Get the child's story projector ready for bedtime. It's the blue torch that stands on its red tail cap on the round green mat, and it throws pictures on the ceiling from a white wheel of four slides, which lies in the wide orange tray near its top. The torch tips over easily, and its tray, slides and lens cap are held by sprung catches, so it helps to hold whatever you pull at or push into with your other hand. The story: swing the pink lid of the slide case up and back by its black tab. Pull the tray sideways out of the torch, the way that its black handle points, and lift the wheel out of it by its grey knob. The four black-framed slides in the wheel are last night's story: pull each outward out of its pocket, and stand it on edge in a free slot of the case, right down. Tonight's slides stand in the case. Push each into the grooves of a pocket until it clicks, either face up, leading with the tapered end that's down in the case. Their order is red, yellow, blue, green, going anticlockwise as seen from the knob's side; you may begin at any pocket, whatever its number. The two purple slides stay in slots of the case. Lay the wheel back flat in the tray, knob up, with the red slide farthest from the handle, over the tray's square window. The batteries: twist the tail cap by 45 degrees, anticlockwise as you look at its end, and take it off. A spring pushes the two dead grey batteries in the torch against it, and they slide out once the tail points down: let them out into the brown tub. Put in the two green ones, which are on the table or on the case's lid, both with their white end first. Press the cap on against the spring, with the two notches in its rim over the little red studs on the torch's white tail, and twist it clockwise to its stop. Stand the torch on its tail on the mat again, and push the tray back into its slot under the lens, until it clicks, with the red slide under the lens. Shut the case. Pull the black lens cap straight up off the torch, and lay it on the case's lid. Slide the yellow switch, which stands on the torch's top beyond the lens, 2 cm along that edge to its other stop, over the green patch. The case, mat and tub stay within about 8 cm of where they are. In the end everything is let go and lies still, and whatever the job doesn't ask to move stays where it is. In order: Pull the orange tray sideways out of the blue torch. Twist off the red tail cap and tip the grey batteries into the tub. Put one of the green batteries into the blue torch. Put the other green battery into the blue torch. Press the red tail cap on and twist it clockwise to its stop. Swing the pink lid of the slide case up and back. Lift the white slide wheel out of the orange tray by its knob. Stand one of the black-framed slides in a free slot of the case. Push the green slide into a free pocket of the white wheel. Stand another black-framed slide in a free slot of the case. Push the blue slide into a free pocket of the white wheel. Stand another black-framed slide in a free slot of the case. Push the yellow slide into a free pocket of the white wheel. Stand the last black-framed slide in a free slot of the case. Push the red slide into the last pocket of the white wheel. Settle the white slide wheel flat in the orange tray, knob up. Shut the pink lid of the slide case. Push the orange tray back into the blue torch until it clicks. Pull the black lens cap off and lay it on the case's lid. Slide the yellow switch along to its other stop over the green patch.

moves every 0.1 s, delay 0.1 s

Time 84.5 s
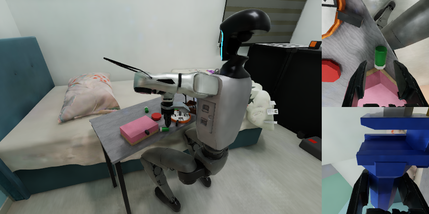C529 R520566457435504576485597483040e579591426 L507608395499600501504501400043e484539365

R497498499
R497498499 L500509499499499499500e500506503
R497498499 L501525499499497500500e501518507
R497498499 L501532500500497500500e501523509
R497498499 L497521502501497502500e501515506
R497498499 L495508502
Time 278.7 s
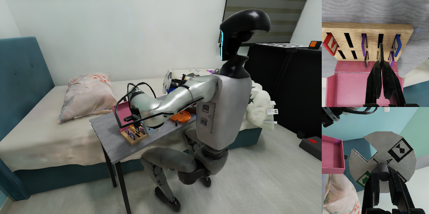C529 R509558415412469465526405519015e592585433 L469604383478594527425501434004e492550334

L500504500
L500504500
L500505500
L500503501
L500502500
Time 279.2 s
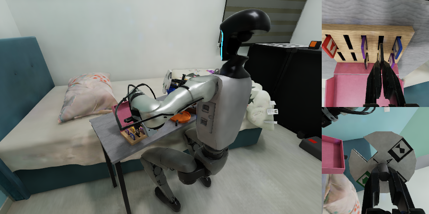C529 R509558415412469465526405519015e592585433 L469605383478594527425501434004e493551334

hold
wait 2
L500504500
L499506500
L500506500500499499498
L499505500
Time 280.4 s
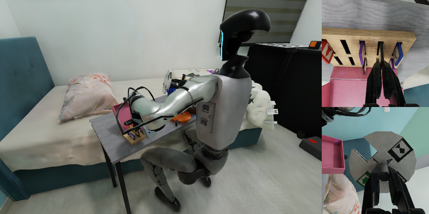C529 R509558415412469465526405519015e592585433 L469608383479594526426502433004e493553334

L500504500
L500504500
L500503500
L500503500
L500503500
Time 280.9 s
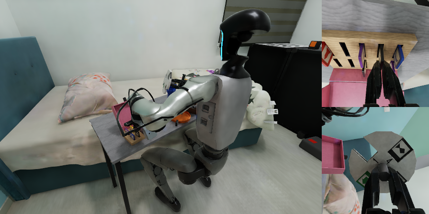C529 R509558415412469465526405519015e592585433 L469610383479594527426502433004e493554334

L500503500
L500503501
L500504500
L500504500
L501504500
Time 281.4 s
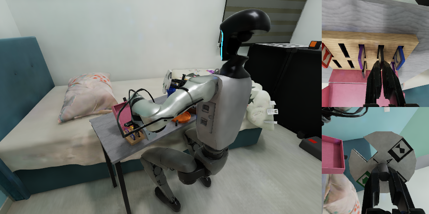C529 R509558415412469465526405519015e592585433 L469610383479594527426502433004e493554334

L501504500
L501504500
L502504500
L502504500
L502504500
L502504500
L502504500
L502504500
L502504500
L502504500
L502504500
L502504500
L502504500
L502504500500500500518
L502504500500500500518
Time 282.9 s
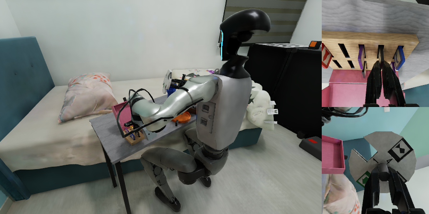C529 R509558415412469465526405519015e592585433 L468611383478594527425502433008e493554335

L502503500500500500512
hold
hold
L502501499
hold
hold
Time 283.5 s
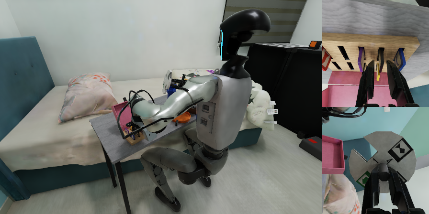C529 R509558415412469465526405519015e592585433 L469611383478594527426502433020e493555334

hold
L500494500
L500488500
L500483500
L501481501
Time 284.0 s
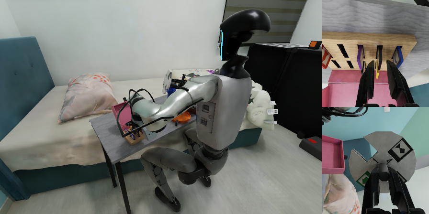C529 R509558415412469465526405519015e592585433 L468609383477594526426501433020e493553334

L501486501
L498490498
L494494494
L491494492
L489494491
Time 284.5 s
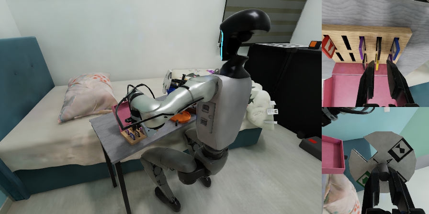C529 R509558415412469465526405519015e592585433 L468605382479594527425502434020e493550333

L489494492
L491495494
L493499496
L494503496
L494505496
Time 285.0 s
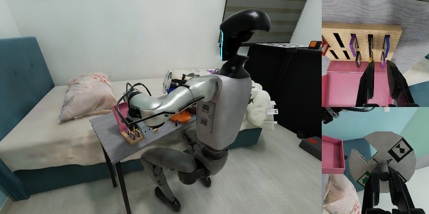C529 R509558415412469465526405519015e592585433 L465604379478594527425502434020e493549332

L495506496
L496507496
L497506497
L498505497
L498505498
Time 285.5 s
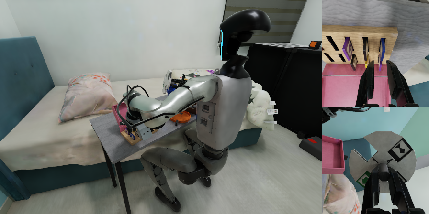C529 R509558415412469465526405519015e592585433 L464606379478594527425502434020e493550332

L499505498
L499505499
L499504499
L499504499
L499503500
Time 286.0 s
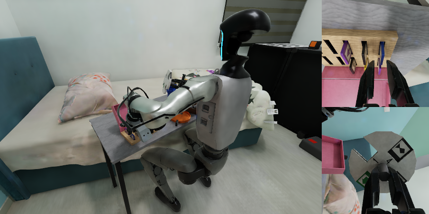C529 R509558415412469465526405519015e592585433 L464608378478594527425502434020e493551332

L499503499
L499503500
L499503500
L499503500
L498503500
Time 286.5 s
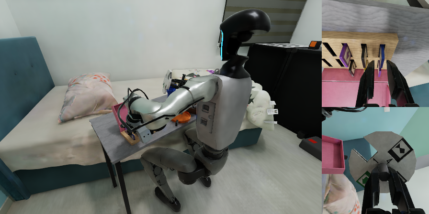C529 R509558415412469465526405519015e592585433 L464609378478594527425502434020e493551332

L498503500
L499503500
L499503500
L499502500
hold
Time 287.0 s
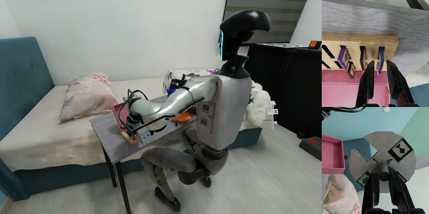C529 R509558415412469465526405519015e592585433 L464611378478594527425502434020e493552333

hold
hold
hold
L499500501500499500480
L499500501500500500480
L500500500500500500493
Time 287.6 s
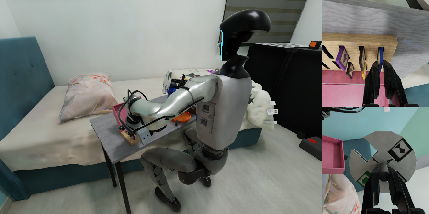C529 R509558415412469465526405519015e592585433 L463611378478594527426502433004e493552333

hold
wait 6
L501494499
L501488499
L500483501
L500482502
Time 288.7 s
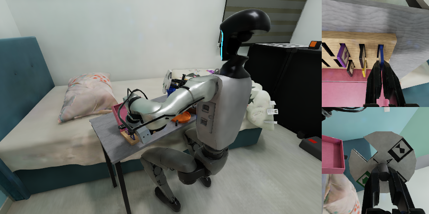C529 R509558415412469465526405519015e592585433 L464608377478594526425501433004e493550332

L499482502
L501481503
L501481503
L501482503
L501488503
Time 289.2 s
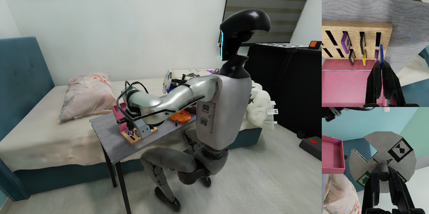C529 R509558415412469465526405519015e592585433 L463601377478594526426500433004e493546332

L501493503
L501497503
L500497502
L500498502
L500498502
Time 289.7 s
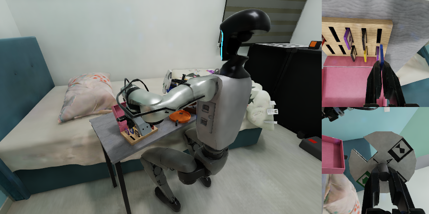C529 R509558415412469465526405519015e592585433 L464600377478594526426501433004e493545332

L500498502
L500498502
L500498502
L500498502
L500498502
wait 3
L504497504504498496498
L508494507508496491498
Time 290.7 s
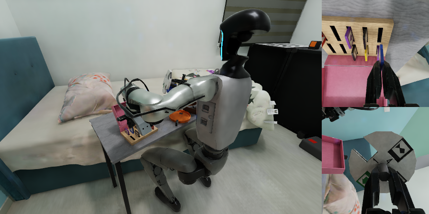C529 R509558415412469465526405519015e592585433 L464599378479594527426503433004e493545332

L511493509510494489498
L512492509510494488498
L513492509510494488498
L511493509510494488498
L512493509511493487498
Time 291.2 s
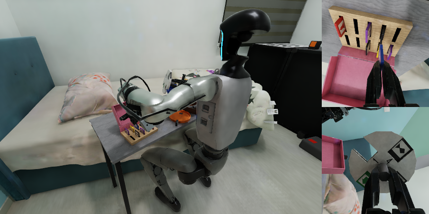C529 R509558415412469465526405519015e592585433 L469596382491592539433524430004e494545331

L513493510511493486498
L512494509510494488498
L512494509511493487498
L513494509511492485498
L511495508510493487498
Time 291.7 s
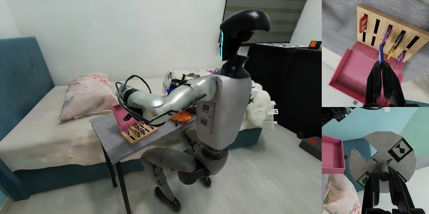C529 R509558415412469465526405519015e592585433 L474593385503586551446545429004e495545329

L512494508510493486498
L513494508511493485498
L511494507510494487498
L511494507510493486498
L512494507511492484498
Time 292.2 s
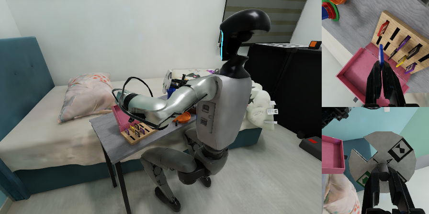C529 R509558415412469465526405519015e592585433 L479591388513577563461562432004e496547328

L510495506509493487498
L510494506509493486498
L512493506511492484498
L515492506513491480498
L515493506513490479498
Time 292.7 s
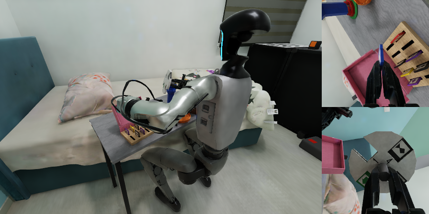C529 R509558415412469465526405519015e592585433 L484589391521563575484578439004e499549326

L514491506512491479498
L514492505512490479498
L515491504512491478498
L515491504512491478498
L514490504512492478498
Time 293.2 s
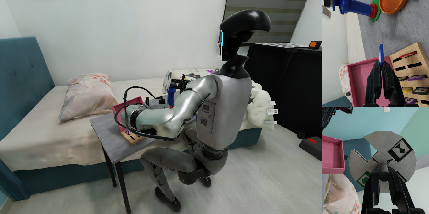C529 R509558415412469465526405519015e592585433 L489585393524543587516587453004e502553323

L514491504512491478498
L514491503512491477498
L514491502511492477498
L513490502511492477498
L513491501511492477498
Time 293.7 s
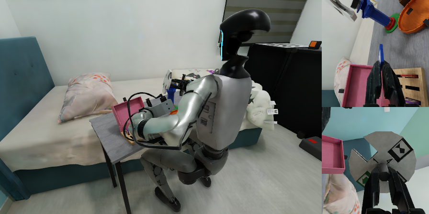C529 R509558415412469465526405519015e592585433 L494581395522521595546584471004e507556320

L512491501511492477498
L512491500511493477498
L512490500511493476498
L512490500511493476498
L512490500510494476498
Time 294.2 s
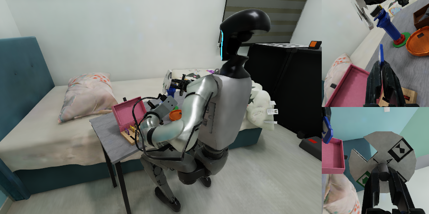C529 R509558415412469465526405519015e592585433 L498577395515499599572569490004e511559319

L512491499510494476498
L512491499510494476498
L511491499511494475498
L511491499510495475498
L511491499510495475498
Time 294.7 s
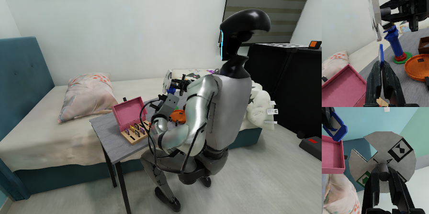C529 R509558415412469465526405519015e592585433 L502573396503482598590543505004e516561317

L509493499507497483498
L506497499504498490498
L504500499501499495498
L504501499501499496498
L504500499501500496498
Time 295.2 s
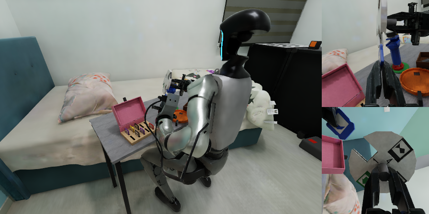C529 R509558415412469465526405519015e592585433 L503571396498476597594532510004e518562317

L504501499500500497498
L504501499500500497498
L504501499
L504501499
L504501499
L504500499
L504500499
L504500500
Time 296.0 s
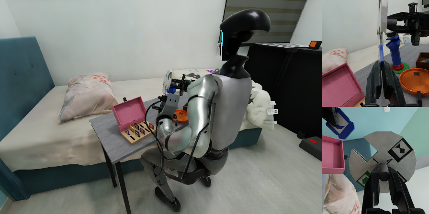C529 R509558415412469465526405519015e592585433 L503571395497476597595531510004e518562317

L503501500
L503501500
L503501500
L503501500
L503501500
L503501500
L503501500
L502500500
hold
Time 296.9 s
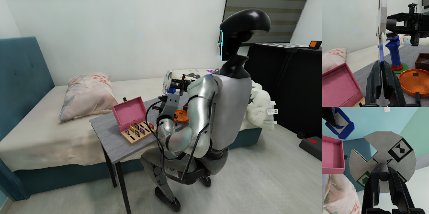C529 R509558415412469465526405519015e592585433 L504571395497476597595529510004e519562317

hold
hold
L502499502501499500498
L502498504501498500498
L502499504
L501498504
